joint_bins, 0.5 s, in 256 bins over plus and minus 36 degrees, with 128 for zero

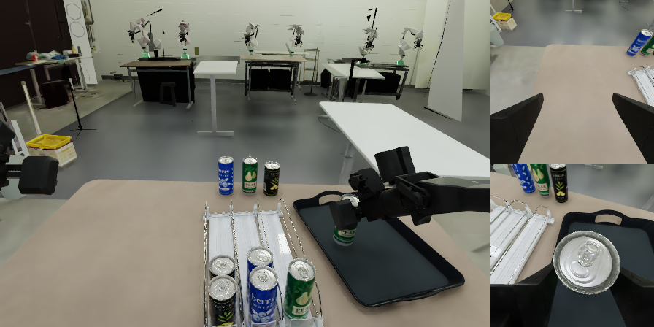R joints 17 101 70 -12 -3 -3, 462 -260 127, 69 27 -68, 37 -93 0, 48. L joints 0 69 73 -45 0 -1, 348 412 273, 76 1 -65, 1 -100 0, 86. Camera -91 12 552, 88 -1 -47, 0 -100 2

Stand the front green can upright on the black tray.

117 139 128 139 123 125 15 128 128 128 128 128 128 255
